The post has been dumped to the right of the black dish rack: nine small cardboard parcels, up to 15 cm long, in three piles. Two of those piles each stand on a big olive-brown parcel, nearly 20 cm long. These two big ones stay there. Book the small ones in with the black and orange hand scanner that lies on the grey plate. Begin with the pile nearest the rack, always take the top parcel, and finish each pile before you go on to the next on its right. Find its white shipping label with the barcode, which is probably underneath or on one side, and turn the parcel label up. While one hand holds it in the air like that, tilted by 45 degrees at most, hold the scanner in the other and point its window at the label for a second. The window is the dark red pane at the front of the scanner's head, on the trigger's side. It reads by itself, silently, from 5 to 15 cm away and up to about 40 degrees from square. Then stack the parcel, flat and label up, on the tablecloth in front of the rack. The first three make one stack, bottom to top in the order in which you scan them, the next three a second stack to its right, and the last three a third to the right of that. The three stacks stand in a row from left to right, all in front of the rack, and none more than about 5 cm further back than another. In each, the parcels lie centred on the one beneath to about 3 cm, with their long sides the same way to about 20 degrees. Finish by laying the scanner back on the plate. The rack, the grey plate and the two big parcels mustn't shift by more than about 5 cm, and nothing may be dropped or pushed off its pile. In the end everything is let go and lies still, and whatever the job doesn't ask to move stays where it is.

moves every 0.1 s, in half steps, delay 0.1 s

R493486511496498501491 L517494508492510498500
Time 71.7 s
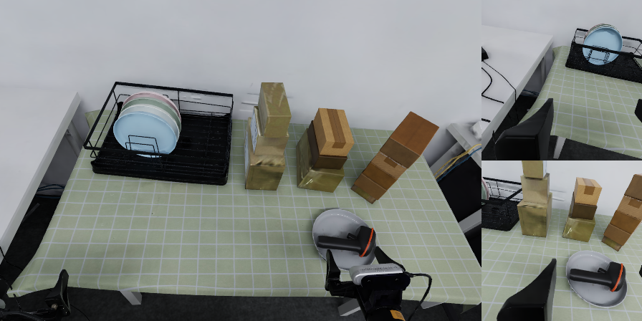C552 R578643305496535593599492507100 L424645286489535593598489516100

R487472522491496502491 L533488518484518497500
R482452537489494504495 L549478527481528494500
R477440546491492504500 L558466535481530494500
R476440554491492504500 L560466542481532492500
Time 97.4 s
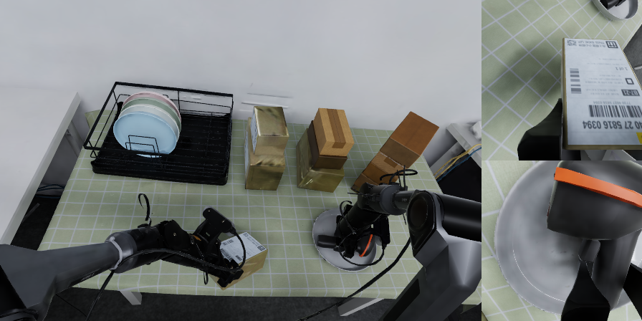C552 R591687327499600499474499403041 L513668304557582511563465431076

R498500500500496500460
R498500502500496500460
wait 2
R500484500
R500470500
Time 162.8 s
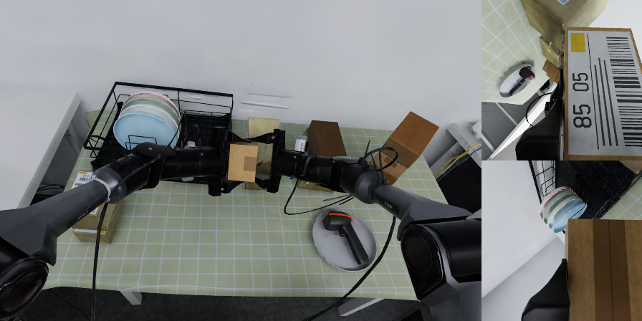C552 R520634356418536544498575434078 L520626349583537542500425567078

hold
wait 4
R500500500500500502522
R500500500500500502522
R500500500500500500518
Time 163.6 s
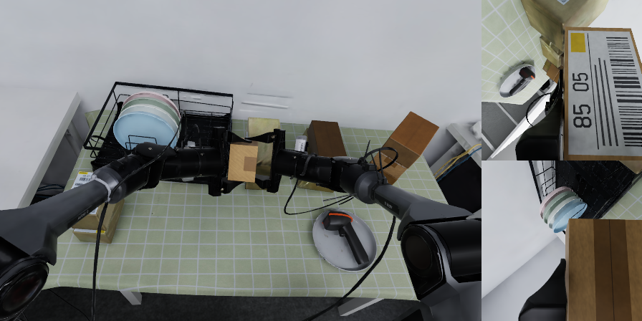C552 R519633357418535545497575434097 L520628348583538540502426567078

R500504498 L498494502
R500506498 L497492503
R500506498 L497492503
R502504498 L499492504
R502504498 L499494504
R502504498 L497494503
R514498491 L499494504
R528492484 L500494502
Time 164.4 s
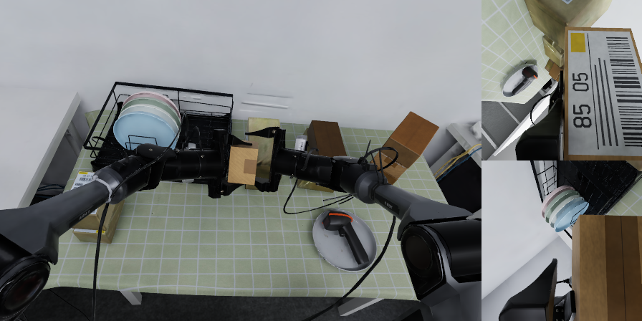C552 R520633356418535544497576435099 L520628348583538540502426567078

R546486476 L500494502
R556482469 L500496502
R561484466498498500500 L500496502
R561486464498496498500
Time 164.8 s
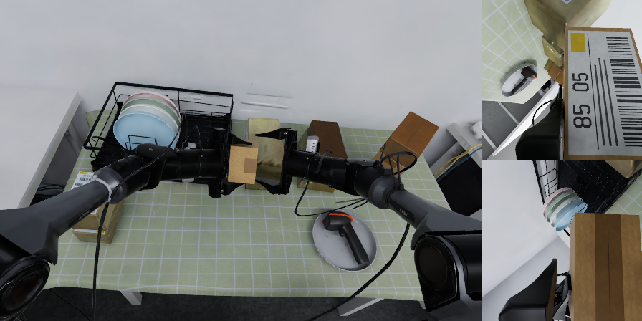C552 R529629352418536545498576436099 L520628348583538541501426567078

R560502462503490488500
R560516462507486479500
R560528462510482474500 L495506495507508508490
R560534462513480468500 L492514492513518513490
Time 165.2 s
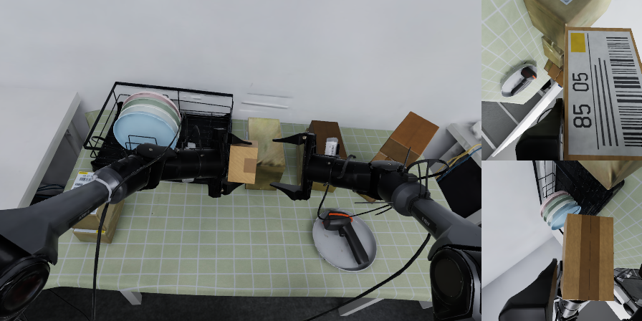C552 R539630347420543542511579440099 L520628348583539540503425566078

R559536464516478467471 L489522485520528521490
R559538464516478467471 L488528481525534524490
R559540464516476467484 L486538480525536526490
R559540464514476466500 L484544478524536528490
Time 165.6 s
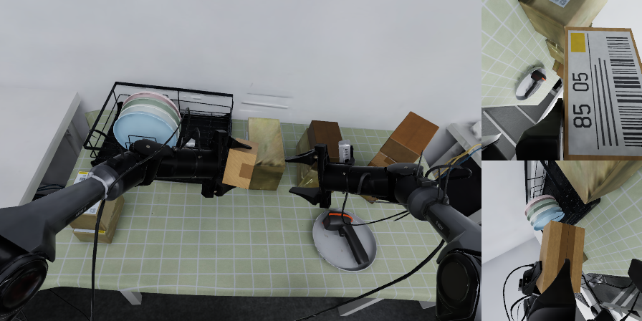C552 R547634343423552537530580448071 L518630346584543533520419555078

R559538466514476464500 L484544480524538528490
R561538466514476464500 L484544480524538528490
R561538466514476464500 L484544480523538528490
R561538466514476464500 L482544480523538528490
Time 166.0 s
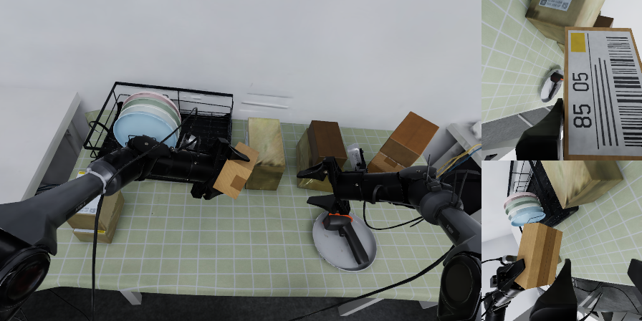C552 R558640338432565533554575462071 L515635342582552522543417536078

R561538466512476466500 L482544480523538528490
R561538466512476466500 L482544482523538526490
R562540469512476464500 L480544481523536526490
R564538469512476464500 L480544481523536526490
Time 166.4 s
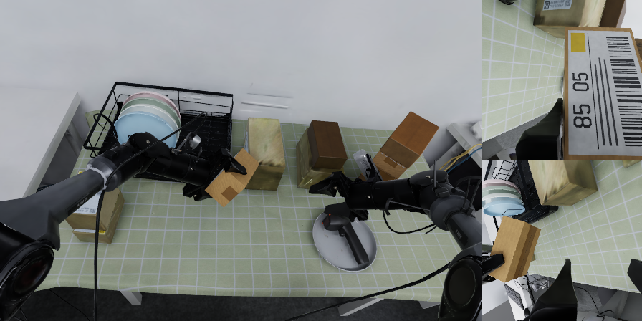C552 R567645333441575529572566477071 L512640339578561514559421514078

R568538472515478462500 L480544481523538528490
R568538472515478462500 L479544483521538527490
R567538474513478462500 L479546483521538527490
R567536474513476462500 L480546481521538527490
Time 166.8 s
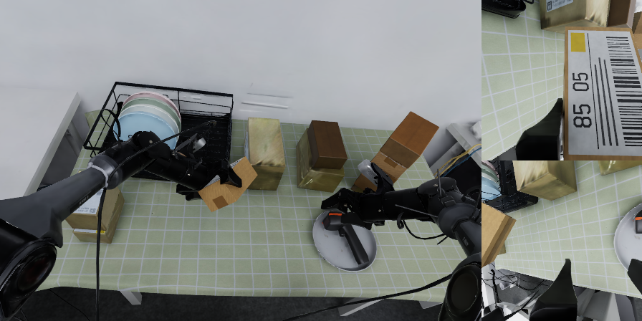C552 R577650329452583528585551492071 L508645337571570508571430491078

R569536474511476461500 L479546483521538527490
R569536474511476461500 L479544483521538527490
R569536474511476461500 L482544482519540527490
R571536475511476461500 L482542480519540527490
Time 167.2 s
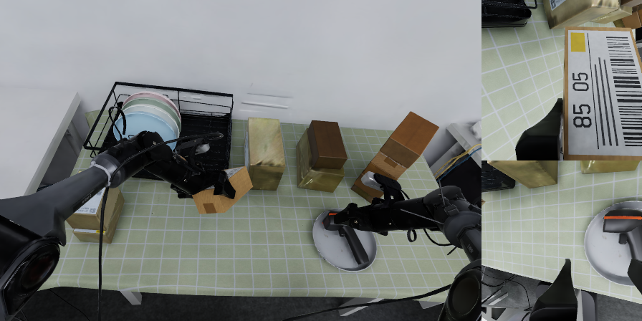C552 R587655325466590527594533507071 L505650336562579504576442469078

R571536475511476461500 L482542482519540527490
R569536476511476461500 L482544482519540527490
R566540478509476461500 L481542484519540527490
R566544482509476461500 L479544483519540527490
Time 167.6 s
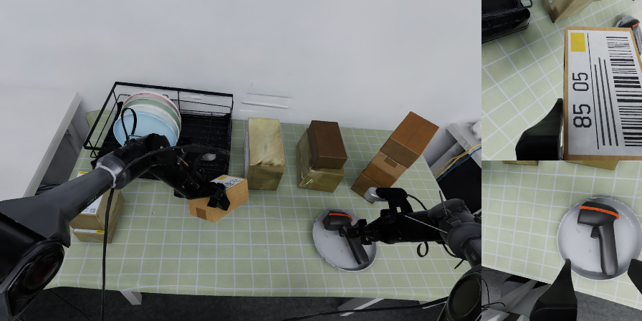C552 R597660321481594529597513522071 L502654334551586502573458447078

R549552492507482471500 L479544483518540529490
R530558503504490480500 L479544483516540528490
R516546503500496492500 L485536484510528521490
R507528504 L483538486510528521490
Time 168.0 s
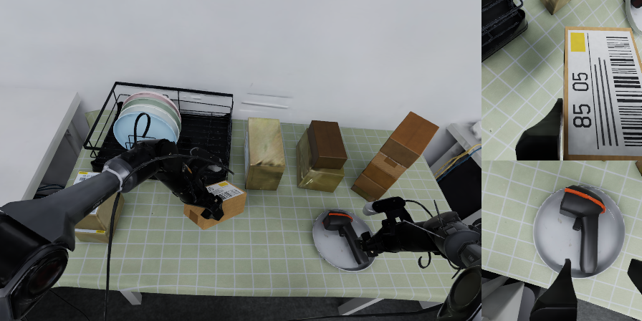C552 R602666321489595531595501530071 L499657332540591502566472430078

R502514500 L481540485511530523490
R500510500 L479544485515536526490
R500510500 L478544487515536526490
R500510500 L484536490510528519490
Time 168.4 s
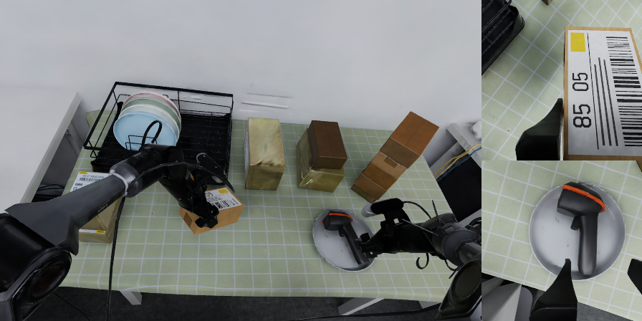C552 R603667321489595531596501530071 L497661330531595503556484419078

R500508498 L485530493509524516490
R500504498 L487530493509522516490
L487532493510522519490
L489526493507516514490
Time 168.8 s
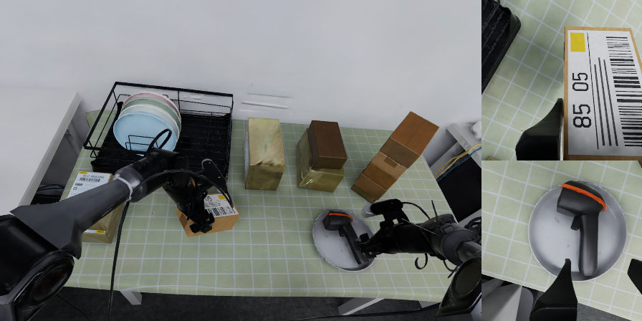C552 R603668321489595530596502529071 L495664330523597505546494411078

L489526493505518513490
L487526493507520514490
L489526493506518512490
L491522494504512509490
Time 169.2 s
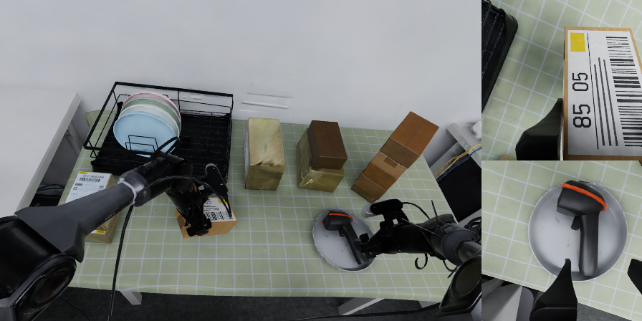C552 R603668321489595530596502529071 L493666329518598507538500407078

L495516497501506504490
L497514497
L499512496
L497512495
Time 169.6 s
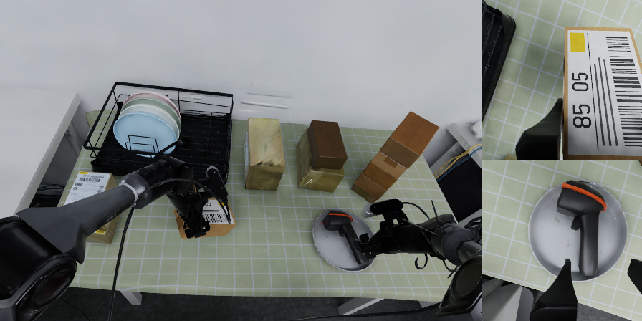C552 R603668321489595530596502529071 L493666329518598508537501407078

L499512496
L498510498
L500506500
L498504500
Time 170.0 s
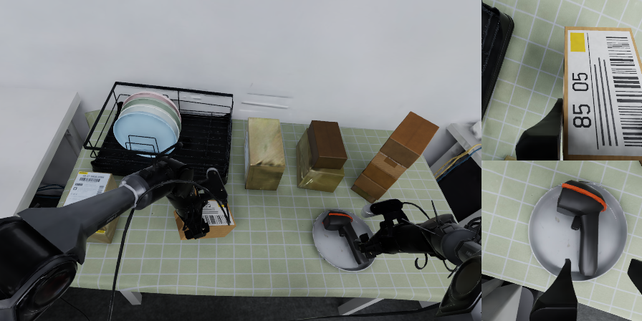C552 R603668321489595530596502529071 L493667329517598507536501407078

L498504500
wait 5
R496520507
R493540513500504500500
R494556519
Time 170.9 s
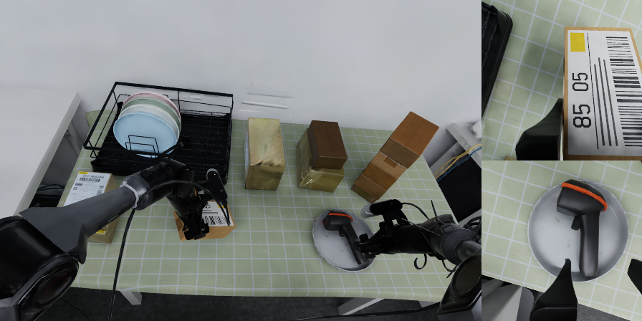C552 R602671322489595530596502528071 L493667329517598507536500407078

R495560523
R496556526
R497554524
R496544520
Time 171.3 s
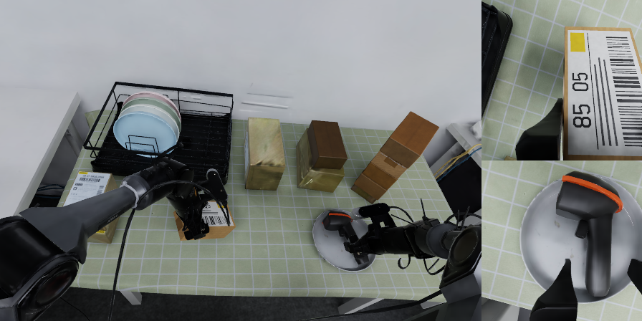C552 R601681325489595530596503527071 L493667329517598507536500407078

R497536514
R498520508
R499510504
R500502502500498498460
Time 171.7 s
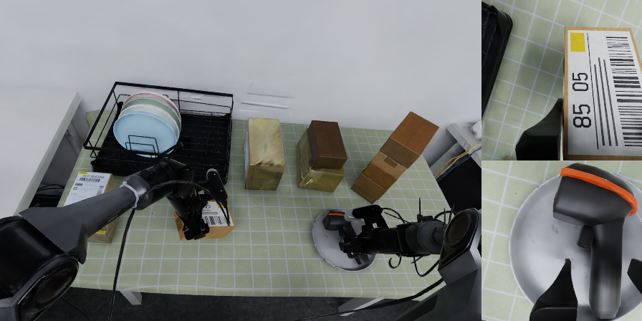C552 R601685327490595531596501527071 L493667329517598507536500407078

R498500502500498500460
R498500500500498500460
R498500500500498500461
R498500500500498500461
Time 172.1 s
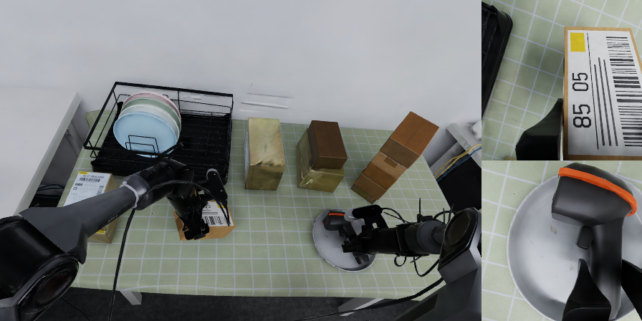C552 R601685327490595531596501526040 L493667329517598507536500407078

R498500500500498500461
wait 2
R498490500
R498480500
R498462500
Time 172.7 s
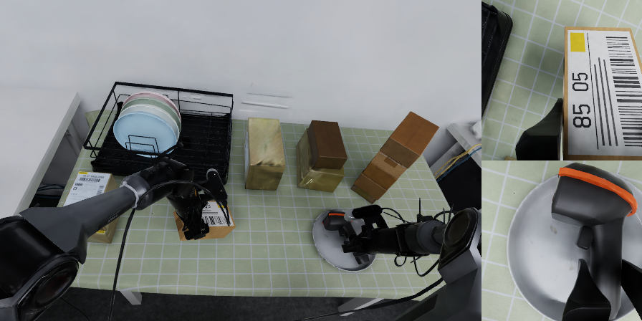C552 R601685327491595530596501527040 L493667329517598507536500407078

R499446504
R487440511507498495490
R476440517515494489490
R460444522522492484490
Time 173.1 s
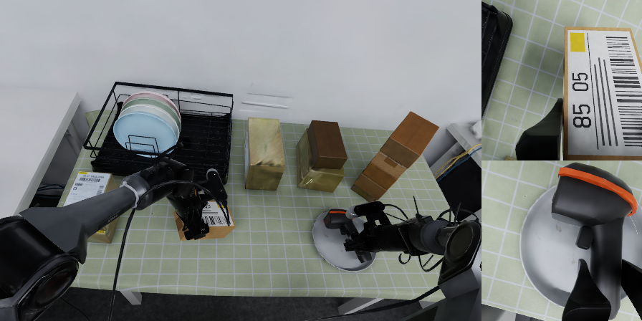C552 R597677327491594532595498531040 L493667329517598507536500407078

R452450522524490483490
R452456524529490482490
R453456526533492481490
R453454528535492481490
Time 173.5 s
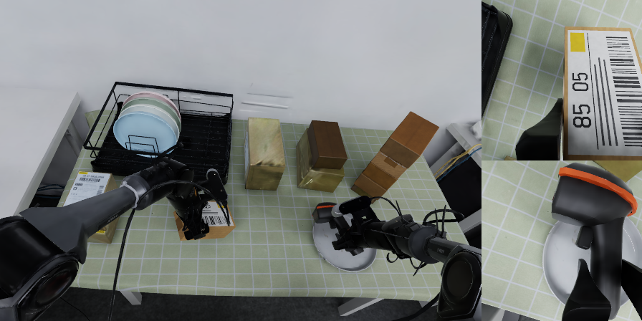C552 R588672329496591542591487539040 L493667329517598507536500407078

R451452528535490479490
R453452528535490479490
R453452526535490481490
R451450526536490484490
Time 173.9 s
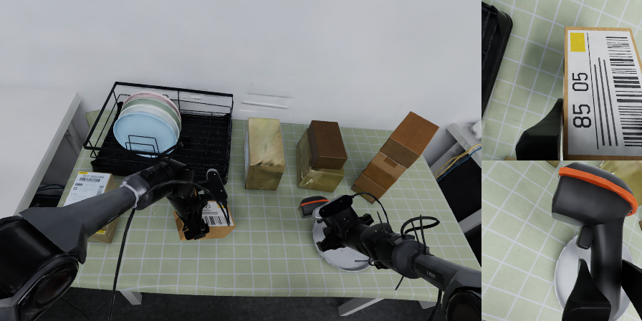C552 R577666331501582557583468545040 L493667329517598507536501407078

R451446526536490484490
R451444526536490484490
R452444524536492484490
R452442520536492484490
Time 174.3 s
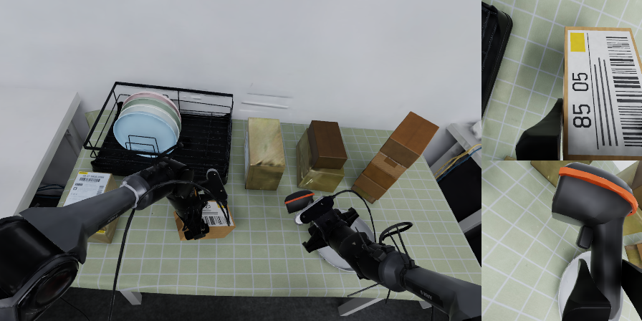C552 R567661333502572569574453547040 L493667329517598507536501407078

R452440520536492485490
R453440518536492485490
R451440518536492485490
R451440516534492485490
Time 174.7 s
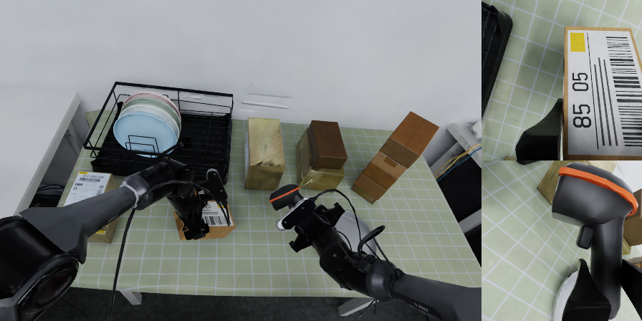C552 R559655334502562579566440545040 L493667329517598507536501407078

R452442514532492485490
R450440513532494485490
R446438513534494485490
R446438511534494487490
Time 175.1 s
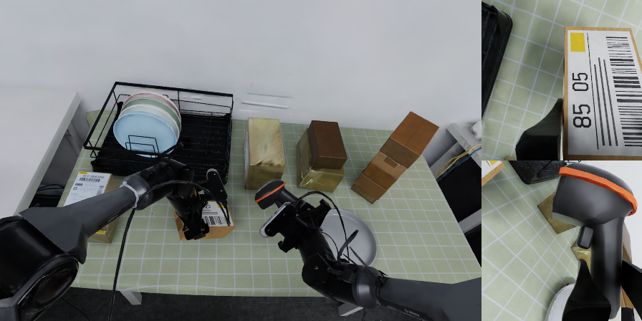C552 R549648334501549587553426541040 L493667329517598507536501407078

R449438509533496489490
R467450511526500495490
R483462511516502500490
R495472511511504505490
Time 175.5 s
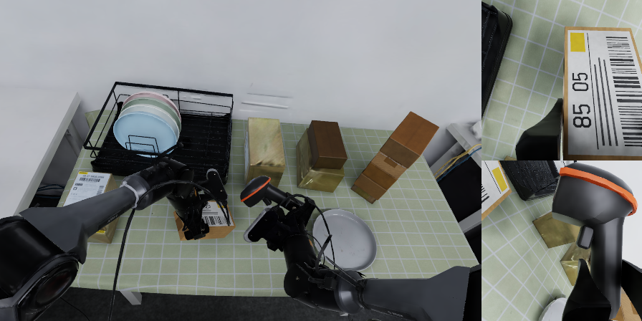C552 R543644334501541591546419536040 L493667329517598507536501407078

R500476510509504506490
R500476510509506506490
R500478510509504506490
R500480508507504506490
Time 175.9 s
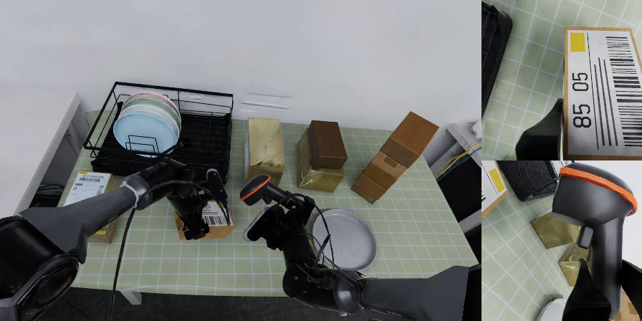C552 R543643335502539592547419534040 L493667329517598507536501407078

R499488504505502505490
R497492503
R500496502
hold
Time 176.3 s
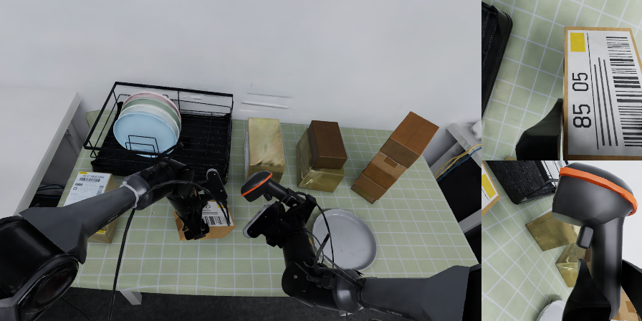C552 R544642336502538593549419532040 L493667329517598507536501407078

hold
hold
hold
hold
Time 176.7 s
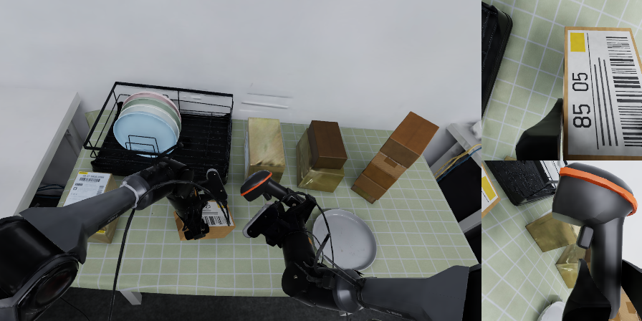C552 R543642336501537593549419532040 L493667329517598507536501407078

hold
hold
R518512500493504505490 L483490502502492498490
R536524502485508511490 L464480504507482495490
R551536501478510516490 L449468507510472492490
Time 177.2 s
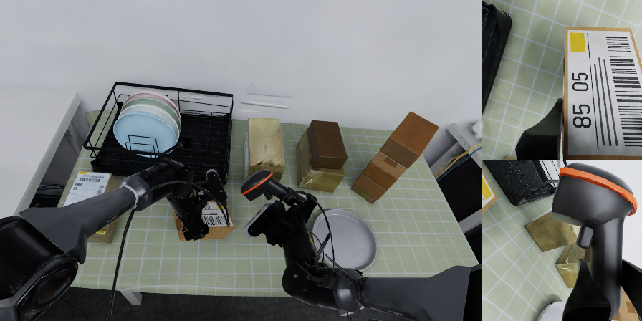C552 R546642336503539592552421532040 L491668328517598508538501407078

R556544498473510519490 L440458513512466490490
R554548496471510518490 L439454517515464489490
R553548493471510520490 L437456515515464489490
R553548491471510520490 L438458513515464489490
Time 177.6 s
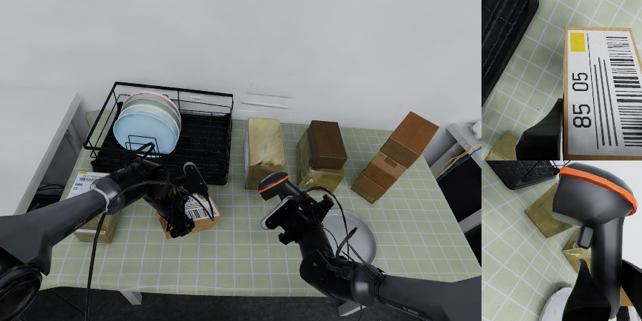C552 R556648337506551586563431537040 L481662329519597517554504416078

R554548489471510520490 L438458513515464489490
R552548487469510520490 L438458513515464489490
R552548487469510520490 L438458513517466489490
R551546485469512522490 L436458512517466489490
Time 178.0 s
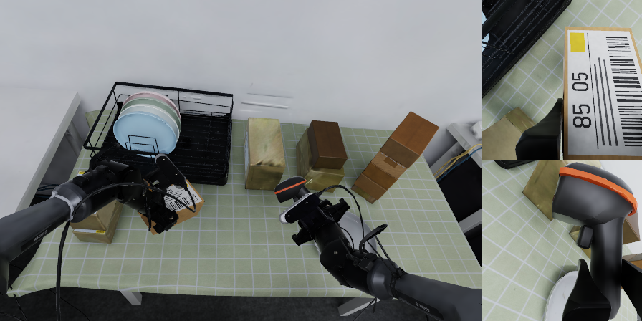C552 R566655336506564577573444540040 L470656330520594528569506428078

R549544484470512522490 L436458512517464489490
R549540484470512522490 L436458512517464489490
R548538488470512522490 L436458510517464487490
R548538486469512522490 L434458510519464488490
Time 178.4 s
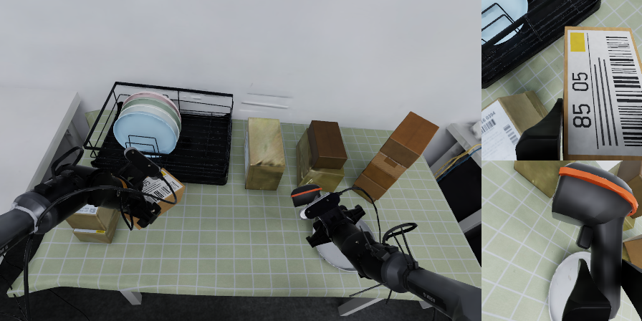C552 R577661335505575566582459540040 L460651331518591538582508443078

R547542484468512524490 L434460510519464488490
R547542482468512524490 L434460510519464488490
R546542479468510524490 L434462510519464488490
R546540479470510524490 L432464510517464487490
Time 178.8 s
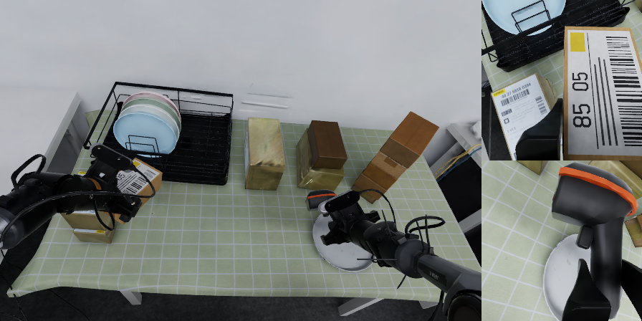C552 R587667333503585553590475536040 L449646332514586549591507460078

R544538479470510524490 L432466510517462487490
R544540479472510524490 L431470507517462487490
R542542479472510526490 L431474507517462487490
R533546479474506525490 L429482507517462489490
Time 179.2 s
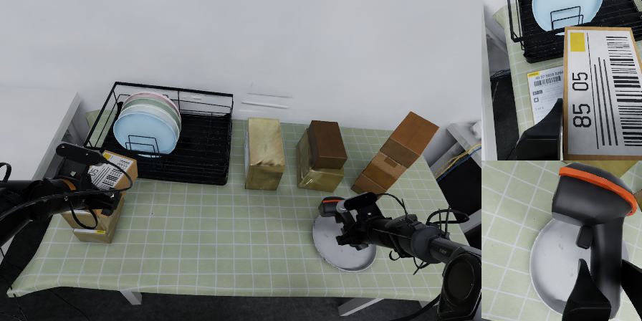C552 R598673330496592539595491530040 L436643332507581558598504482078

R523546480479504522490 L435486506517466489490
R508536483486500517490 L452488506514474491490
R496534489491498512490 L470500506512484494490
R487532495495496511490 L484510507510488494490
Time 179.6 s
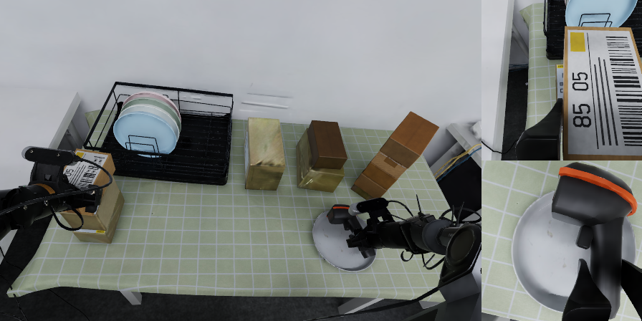C552 R602679328492594532596498528040 L429644332502578562600502495078

R484530498498498510490 L490514508509490496490
R486524499500498508490 L492512508507492497490
R488518497 L494512509505496497490
R487518495499500506490 L496512507
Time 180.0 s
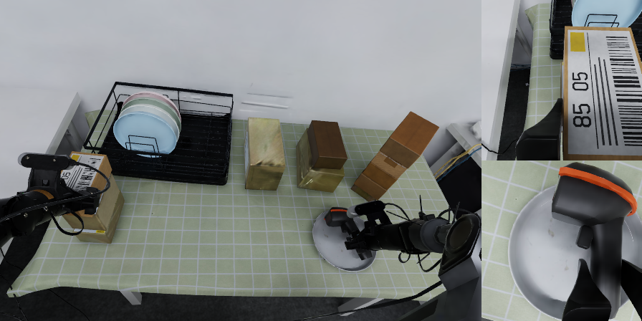C552 R602682329491594533596499529040 L428647332501577564600500498078

R485518493499500506490 L496514507
R483518492498500508490 L497514505
R483518492498500508490 L497514505
R483514494498500508490 L497510505
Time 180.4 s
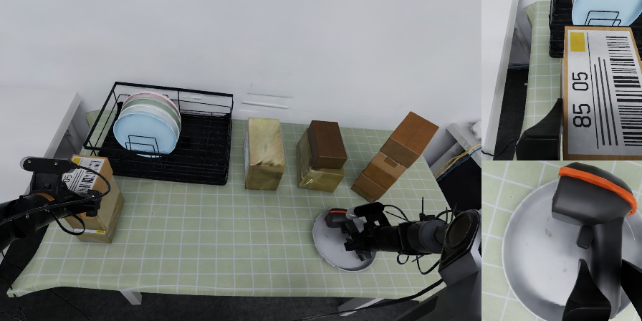C552 R603684329492594533596498529040 L428649332502577564600500497078

R483510494498500508490 L497506505
R483508494498498508490 L497504503
R481508494498498508490 L497504503
R481506492498498508490 L497504503
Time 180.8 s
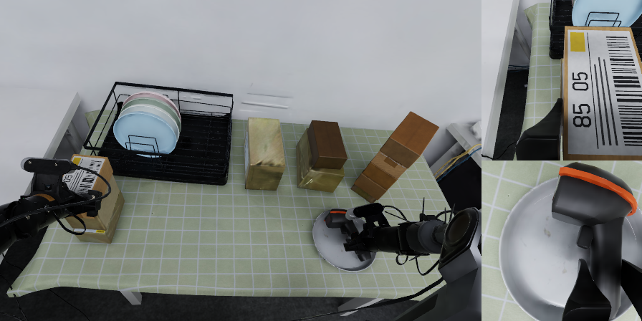C552 R603685329492594533596498529040 L428649333502576565600500497078

R481506494498500508490 L498504502
R485504495498500508490 L498504502
R486504497499498506490
R486502497499498506490
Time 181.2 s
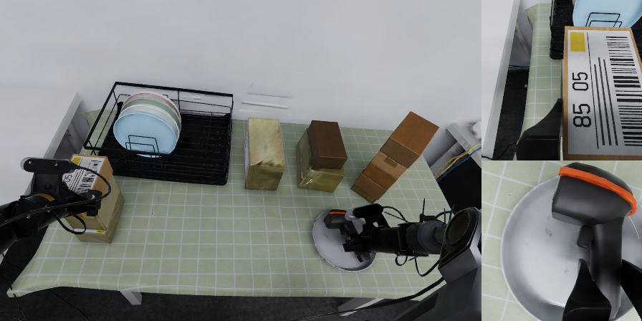C552 R602685328491594533596499528040 L428650333502576565600500498078

R488502497
R491502496
R497502497
hold
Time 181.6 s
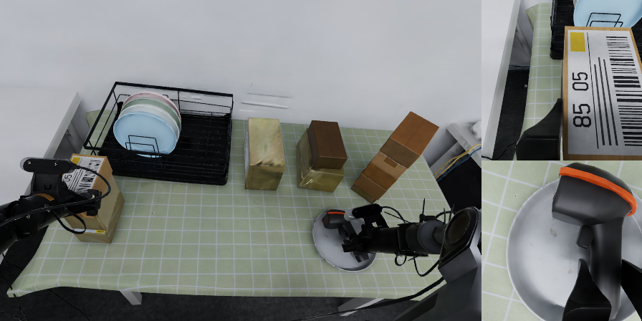C552 R601685328490594533596500529039 L427650333501576565600500498078

hold
hold
R498502498498500500531 L500502498500500500522
R498502498498500500531 L500502498500500500522
R500502498500500500526 L500500498500500500519
